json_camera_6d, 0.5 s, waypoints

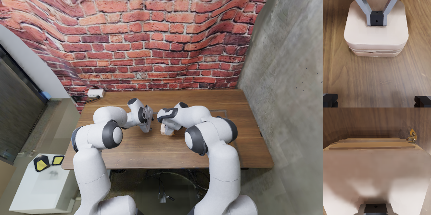R 35 142 1260, -39 54 75, -15 76 -63, 0. L -78 128 1266, 41 60 68, -14 78 -61, 76. Camera 1140, -3 -62 -79
{"right": {"position": [0.035, 0.142, 1.260], "rotation": [0.909, 0.357, 0.215, -0.149, 0.761, -0.631], "gripper": 0.000}, "left": {"position": [-0.078, 0.128, 1.266], "rotation": [0.901, -0.157, -0.405, -0.138, 0.781, -0.609], "gripper": 0.076}}

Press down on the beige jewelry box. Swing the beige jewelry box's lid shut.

{"right": {"position": [0.034, 0.138, 1.254], "rotation": [0.910, 0.354, 0.215, -0.147, 0.760, -0.633], "gripper": 0.000}, "left": {"position": [-0.079, 0.129, 1.257], "rotation": [0.904, -0.143, -0.403, -0.146, 0.783, -0.604], "gripper": 0.078}}
